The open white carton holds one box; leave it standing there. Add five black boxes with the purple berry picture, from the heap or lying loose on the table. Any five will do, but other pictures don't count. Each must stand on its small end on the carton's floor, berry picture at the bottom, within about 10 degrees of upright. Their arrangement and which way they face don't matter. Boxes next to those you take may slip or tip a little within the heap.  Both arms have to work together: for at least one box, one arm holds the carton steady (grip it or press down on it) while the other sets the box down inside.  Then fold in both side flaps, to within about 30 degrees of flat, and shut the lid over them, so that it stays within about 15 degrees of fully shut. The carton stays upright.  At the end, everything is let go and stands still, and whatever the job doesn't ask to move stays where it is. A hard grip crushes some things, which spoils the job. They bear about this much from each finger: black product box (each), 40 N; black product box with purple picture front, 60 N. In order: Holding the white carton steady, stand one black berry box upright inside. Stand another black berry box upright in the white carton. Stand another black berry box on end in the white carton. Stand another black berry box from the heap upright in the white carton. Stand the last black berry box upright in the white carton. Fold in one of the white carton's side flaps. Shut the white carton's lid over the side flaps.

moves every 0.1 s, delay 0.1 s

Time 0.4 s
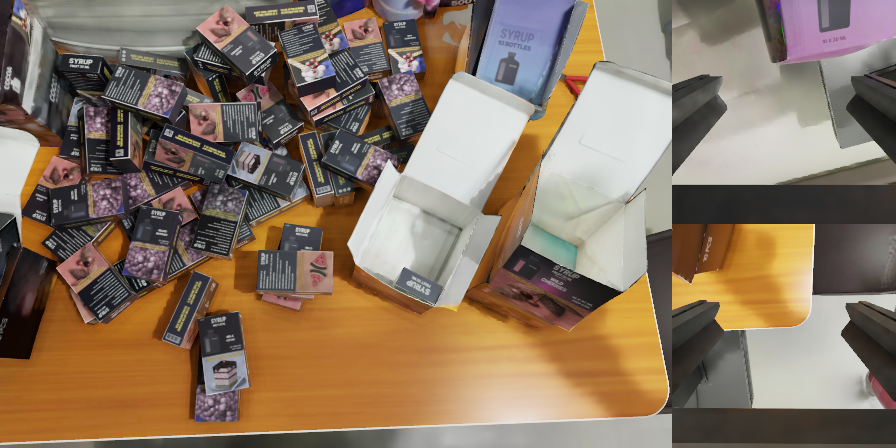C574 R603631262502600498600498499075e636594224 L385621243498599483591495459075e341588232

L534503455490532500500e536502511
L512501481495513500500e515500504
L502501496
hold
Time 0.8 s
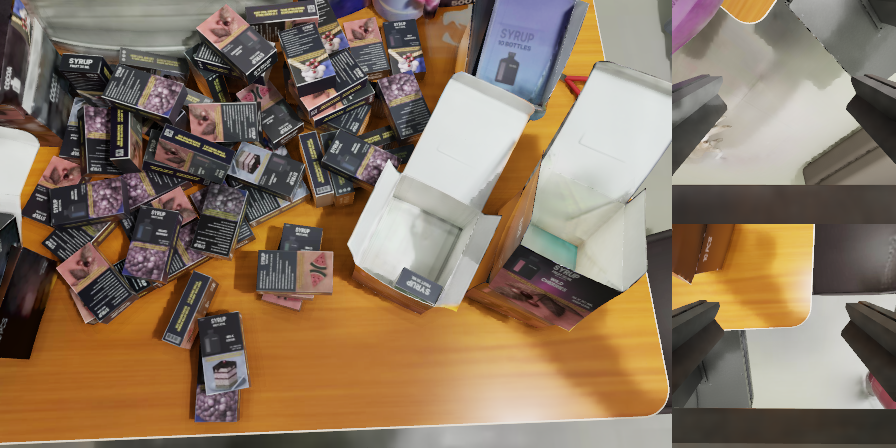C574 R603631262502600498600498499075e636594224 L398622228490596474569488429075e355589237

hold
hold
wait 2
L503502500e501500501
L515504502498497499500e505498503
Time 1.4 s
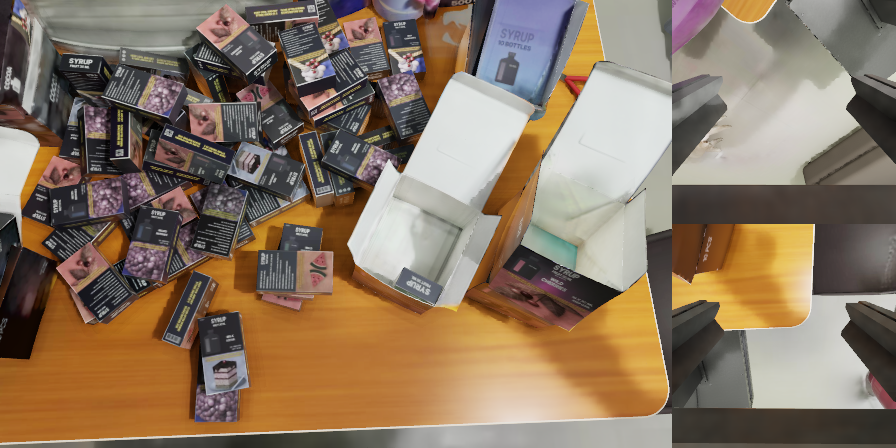C574 R603631262502600498600498499075e636594224 L398623228490596474569488428075e356589237

L530508506496493499500e510496506
L542513511495490499500e514494508
L550519518496487499500e517492510
L556525526498484499500e520490511
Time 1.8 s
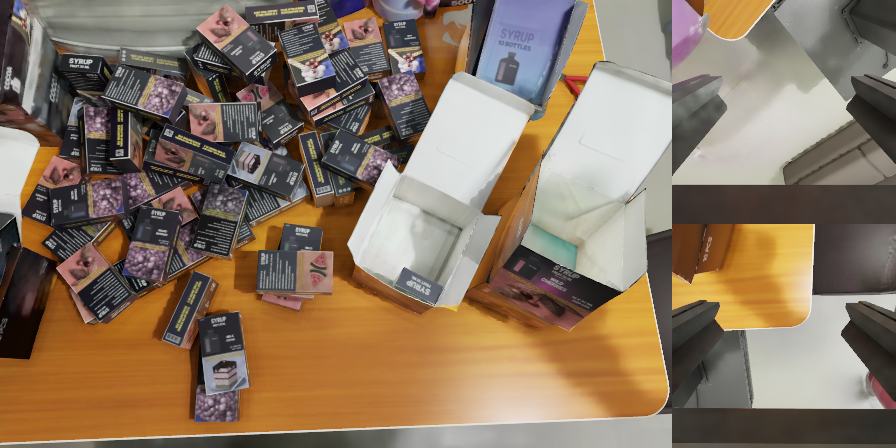C574 R603631262502600498600498499075e636594224 L412627231495594467577483438075e360587239

L557532536500483500500e523489511
L553538545503482501500e525488511
L545542555506482502500e525487510
L535544564510483503500e525486510
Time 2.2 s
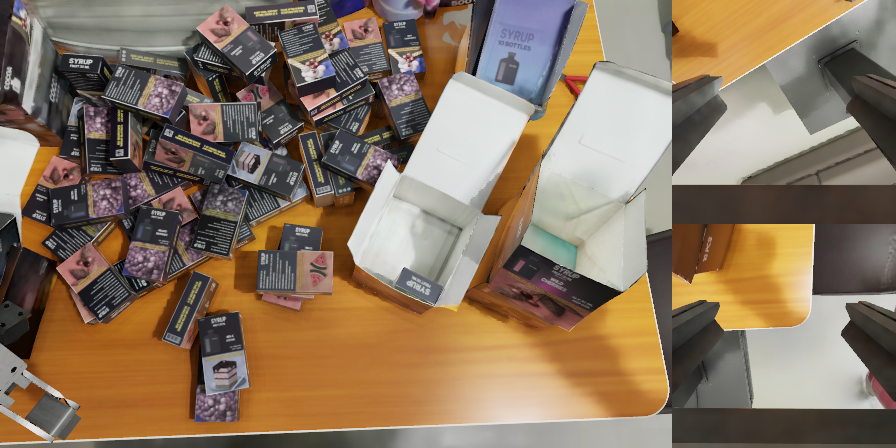C574 R603631262502600498600498499075e636594224 L436642247503595468590484460075e370582244

L525541568512485503500e524487508
L513535569513488504500e523488507
L504529566514490504500e519489506
L500521558513492503500e515491504
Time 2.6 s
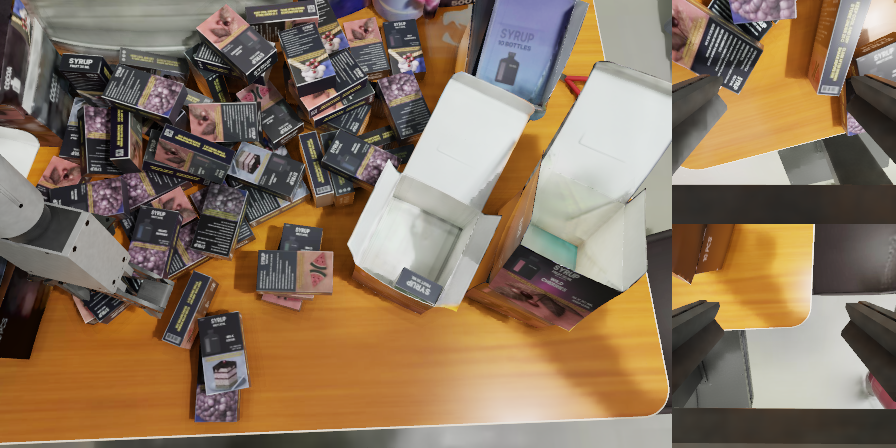C574 R603631262502600498600498499075e636594224 L446659276503599487597494478075e380576247

L497513544510494503500e512493503
L497506526506497502500e508495502
L499502510e503498501
L500501502
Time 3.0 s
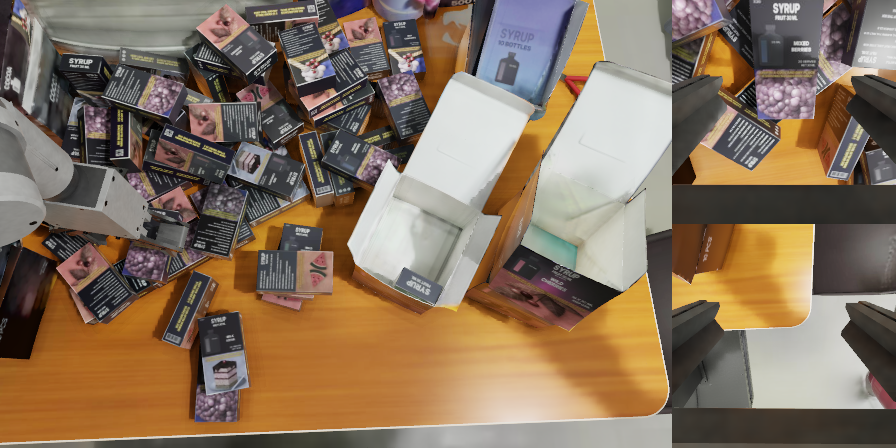C574 R603631262502600498600498499075e636594224 L446664291501600499599499485075e384574248

hold
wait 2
L500505499500500500494
L500510499500500500494
L501511498500500501495
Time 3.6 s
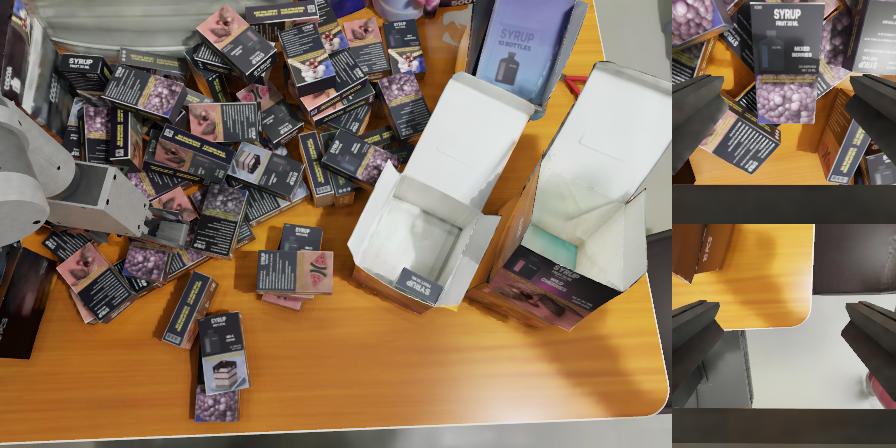C574 R603631262502600498600498499075e636594224 L446665292501600500599499485071e385574248

L501512498
L501512499
L500511499
L500512499
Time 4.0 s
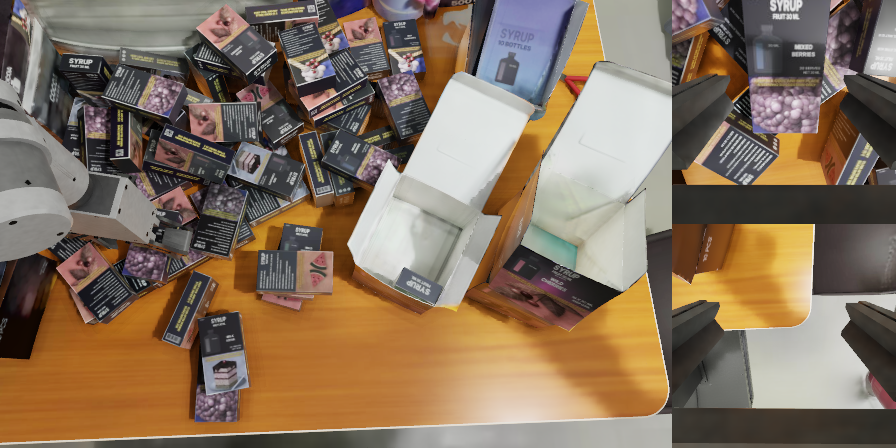C574 R603631262502600498600498499075e636594224 L446670291500600500599500485068e386576246

L500512500
L499511500
L500512500
L500507500500501500494
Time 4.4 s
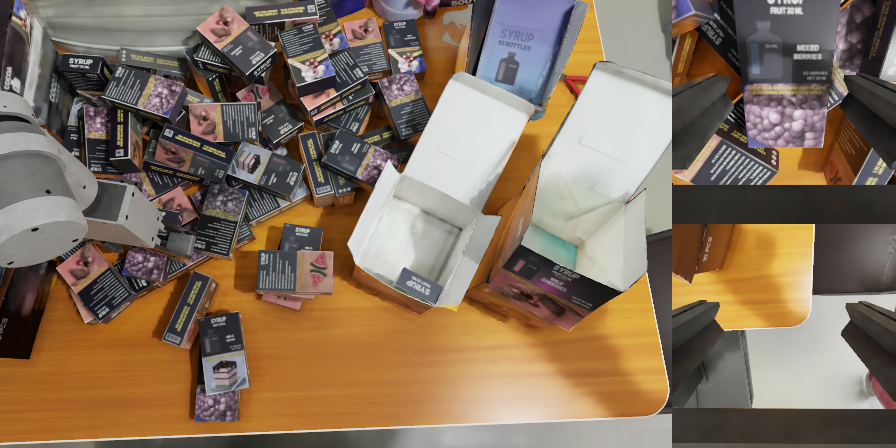C574 R603631262502600498600498499075e636594224 L446674291500600500599500485068e387577245

L500501499500501500494
L500500500500500500488
L499501500500499500488
L499500500500500500488
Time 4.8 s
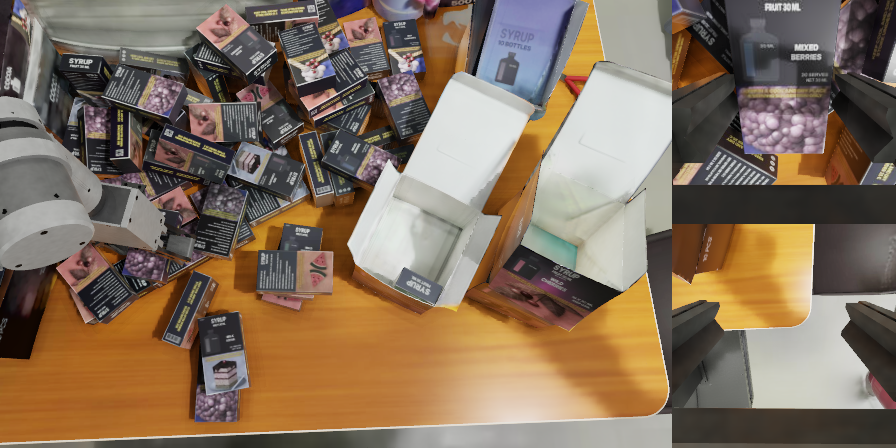C574 R603631262502600498600498499075e636594224 L446676291500600500599500484056e388578245

L500500500500500500488
L500500500500500500488
L500500500500500500494
L500500500500500500494
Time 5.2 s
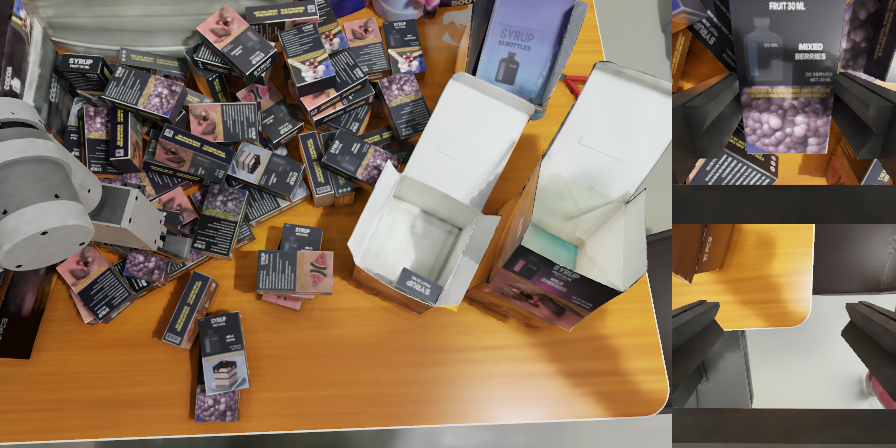C574 R603631262502600498600498499075e636594224 L446676291500600500599500484051e388578245

L500495500500500500494
L500490500500500500504
L500489500
L500489500
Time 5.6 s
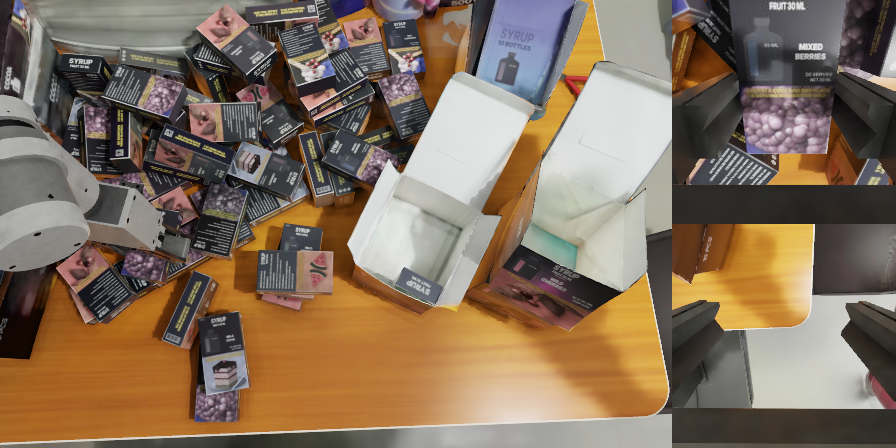C574 R603631262502600498600498499075e636594224 L446674291500600500599500483051e387577245

L500489501501501500500
L501489502502503499500
L503490503504507498500
L504491504506510498500
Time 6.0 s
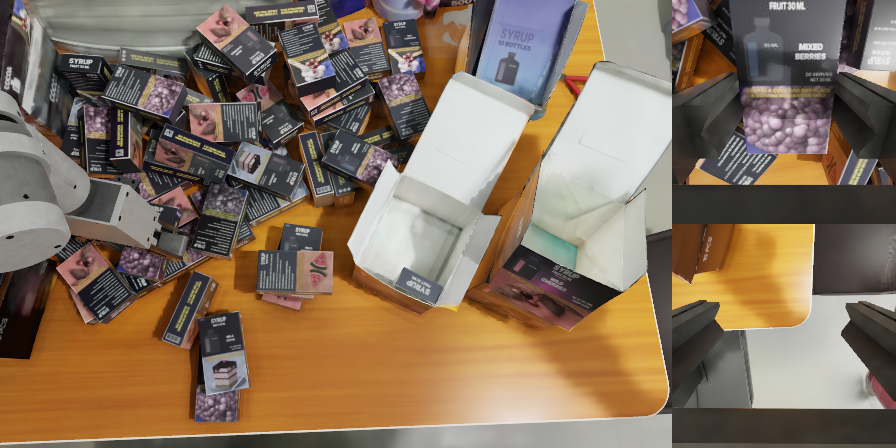C574 R603631262502600498600498499075e636594224 L447669291501600502598499480051e384576246

L506491505507512497500
L506492506507514497500
L502496504504508498500
hold
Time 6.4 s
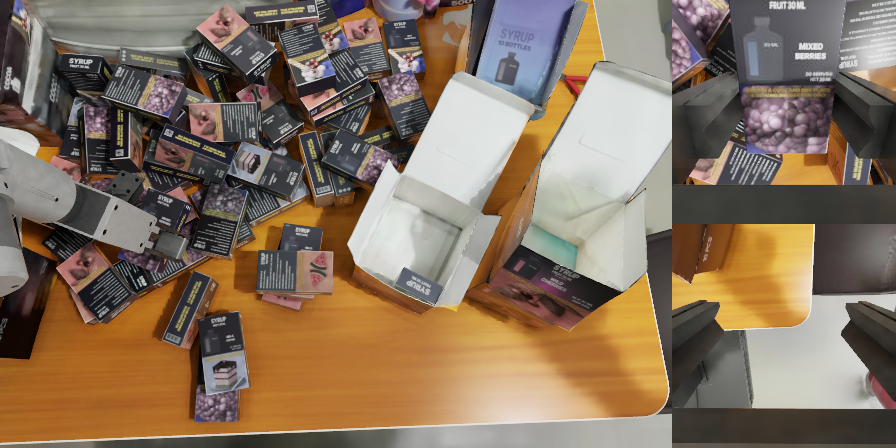C574 R603631262502600498600498499075e636594224 L449665293507599510593498463051e379577247

hold
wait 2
R496499503500500501500e497501501
R485497512501499505500e488504504
R472494524503497511500e477507508
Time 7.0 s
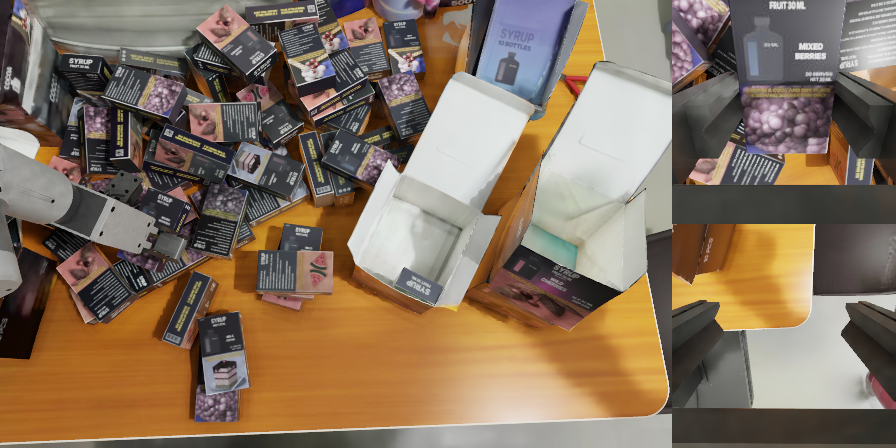C574 R601630263501600498600499500075e634595225 L449665293507599511593497462051e378577247

R459491534504497516500e466509511
R450488538504496519500e456508513
R442487539504494521500e447507514
R439488537503493523500e442505513
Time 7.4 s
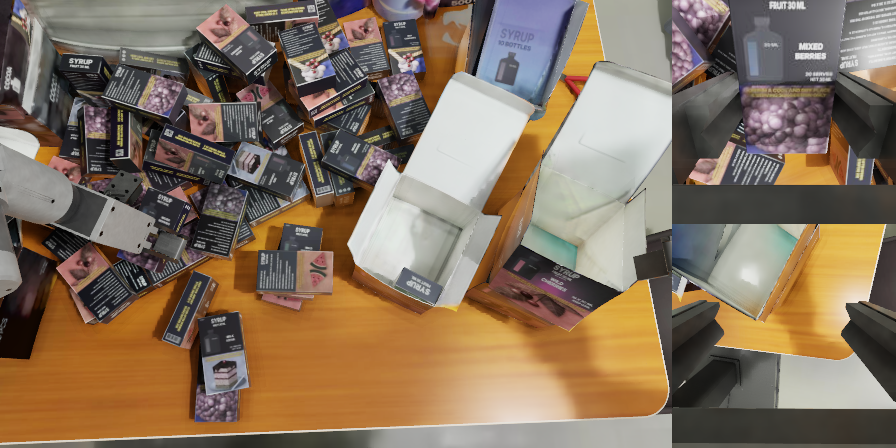C574 R584626278477597504597523507075e619598230 L449665293507599511593497462051e378577247

R434489533502492524500e438502511
R433492524501491523500e438498508
R429496516500490522500e437495505
R429499506500488520500e442493502
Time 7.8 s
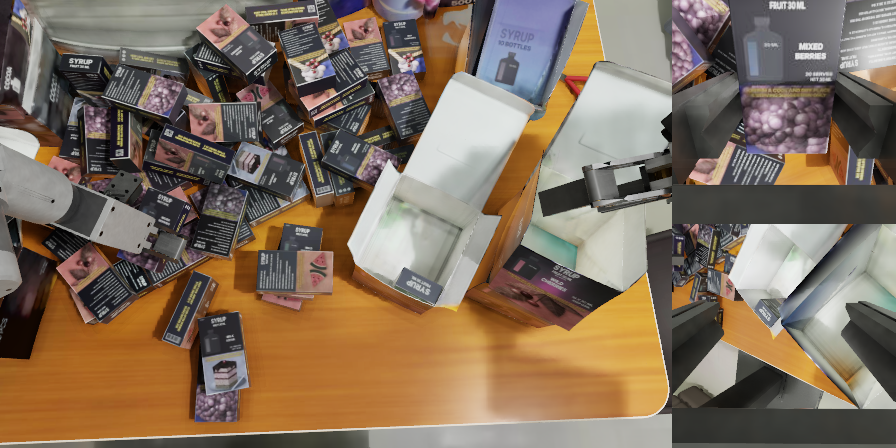C574 R556622291445583502582554521075e594598235 L449665293507599511593497462051e378577247

R429500498499487519500e446490500
R435500492499488516500e453489498
R445500489499490513500e463491497
R457500489499492510500e473492497
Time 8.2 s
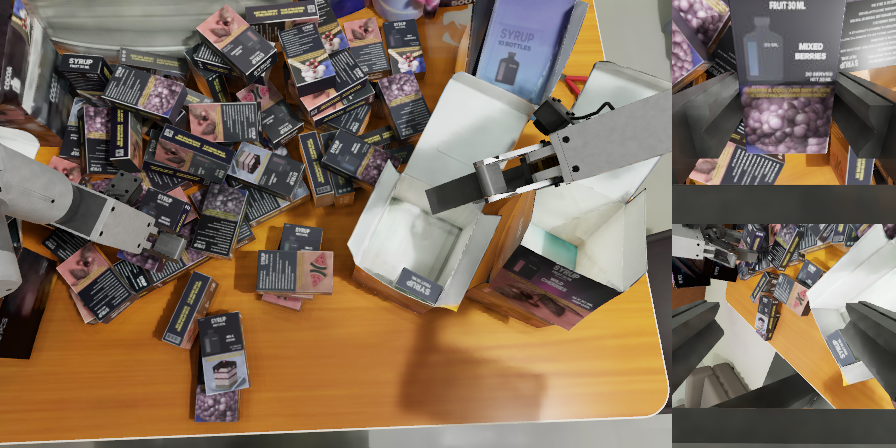C574 R528622291426566490560572535075e573594235 L449665293507599511593497462051e378577247

R474499492500495506500e484495498
R490500496e494498499
hold
hold
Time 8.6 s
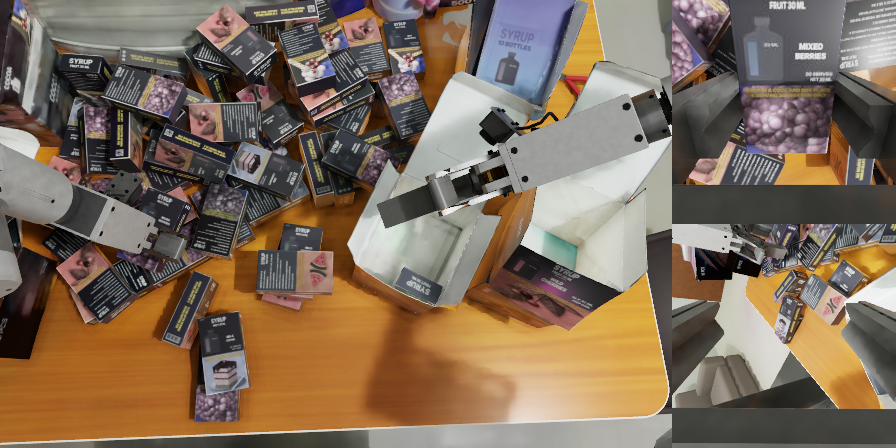C574 R519622288422561485552577538075e566593235 L449665293507599511593497462051e378577247

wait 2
L516494505505507499500e504499500
L556477514517525494500e509497501
L600455511528544490500e514495502
L625436494534553488500e518493503
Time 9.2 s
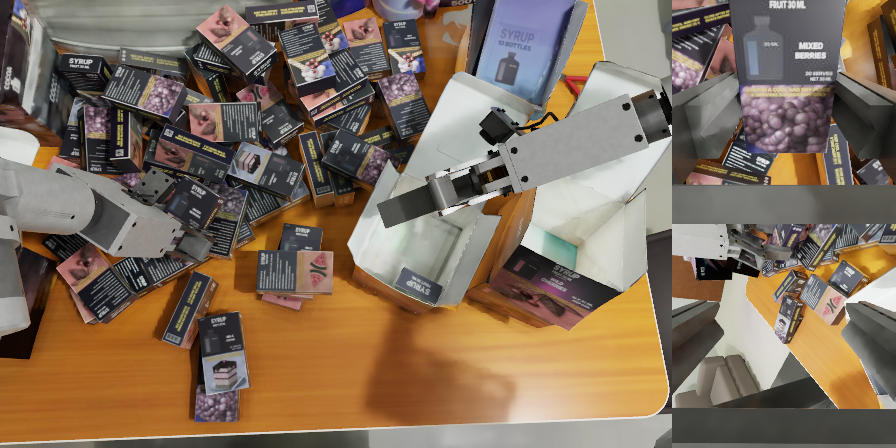C574 R519622289422561485552576538075e566593235 L465658296518595524579501439051e380576247

L618433472532549488500e516494502
L577452470521533492500e510496501
L530480486508513497500e505498500
L505496498
